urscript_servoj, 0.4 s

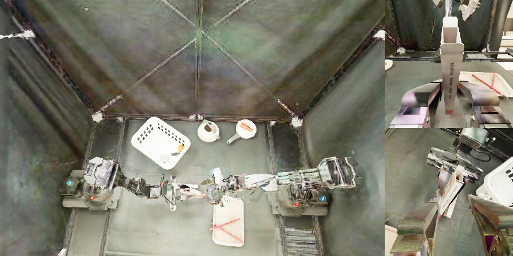R joints 4 -15 33 -1 18 -26, -31 -30 235, -5 79 -62, 87 33 35, 36. L joints -8 19 53 -11 -71 3, -21 4 128, 5 -100 -5, -100 -5 0, 16. Camera -224 2 1234, 44 1 -90, 3 -100 0
servoj([0.0629, -0.2577, 0.5824, -0.0090, 0.3183, -0.4504]) # right
rq_move(80) # right
servoj([-0.1370, 0.3402, 0.9263, -0.1872, -1.2366, 0.0564]) # left
rq_move(178) # left

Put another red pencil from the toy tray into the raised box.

servoj([0.1720, -0.3575, 0.7441, -0.0820, 0.3506, -1.1010]) # right
rq_move(42) # right
rq_move(254) # left
